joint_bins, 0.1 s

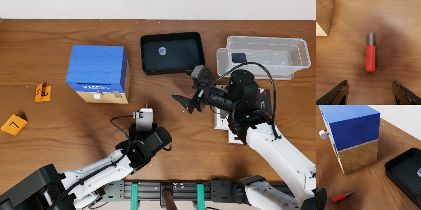R joints 17 76 38 14 -42 -17, 325 -42 207, 47 83 -31, 87 -50 0, 91. L joints -56 81 26 -5 -36 -45, 241 82 50, 72 0 -69, -1 -100 -1, 45. Camera 62 33 786, 32 0 -95, 1 -100 0

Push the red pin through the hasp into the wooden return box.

128 128 128 128 128 128 254 128 128 128 128 128 128 124
